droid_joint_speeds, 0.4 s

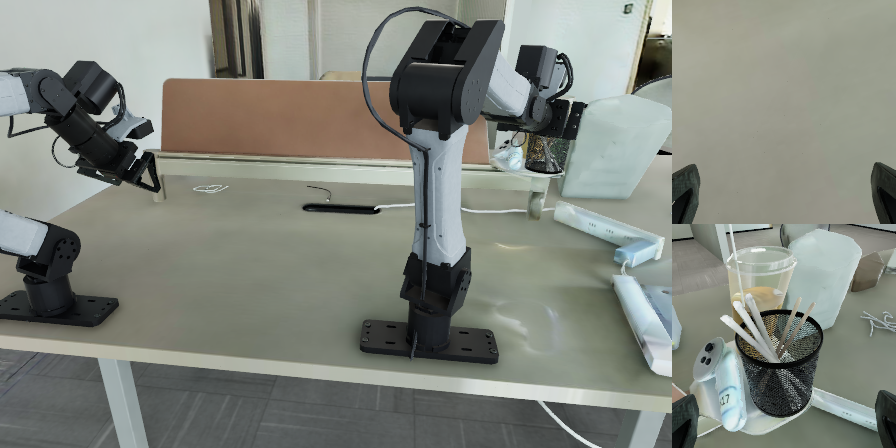R joints -31 79 54 10 -4 -1, 392 -530 268, 86 -43 -25, -45 -89 0, 98. L joints -18 40 43 -56 0 0, 198 248 168, 58 -18 -79, -30 -96 0, 98. Camera -596 -260 454, 91 14 -40, 15 -99 0

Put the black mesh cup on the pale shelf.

[0.00, 0.01, 0.00, 0.01, 0.00, 0.00, 0.00, 0.00, 0.00, 0.00, 0.00, 0.00, 0.00, 0.00]
